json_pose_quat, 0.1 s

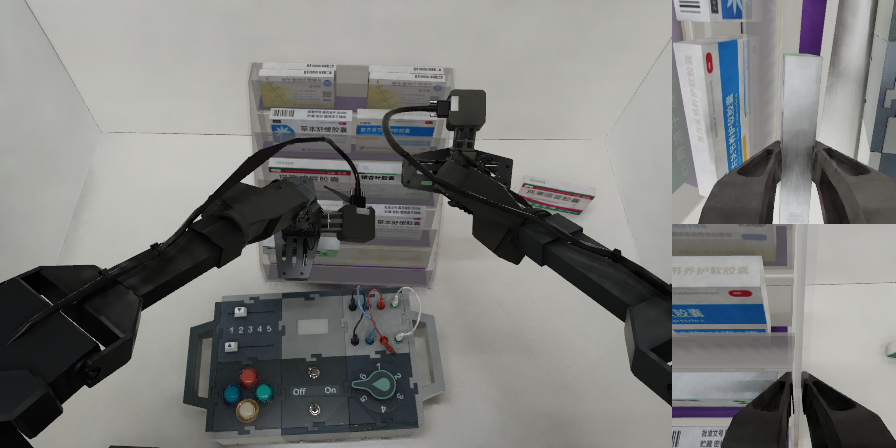R 486 -148 227, 70 -1 -71, -1 -100 1, 4. L 383 80 156, 26 0 -97, -97 1 -26, 17. Camera 14 7 862, 49 2 -87, 3 -100 0
{"right": {"position": [0.486, -0.148, 0.227], "rotation": [0.005, 0.925, -0.002, 0.380], "gripper": 0.004}, "left": {"position": [0.383, 0.080, 0.156], "rotation": [0.095, -0.698, 0.704, -0.091], "gripper": 0.017}}

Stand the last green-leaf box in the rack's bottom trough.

{"right": {"position": [0.485, -0.149, 0.222], "rotation": [0.006, 0.928, -0.004, 0.373], "gripper": 0.000}, "left": {"position": [0.381, 0.079, 0.154], "rotation": [0.092, -0.696, 0.706, -0.092], "gripper": 0.012}}
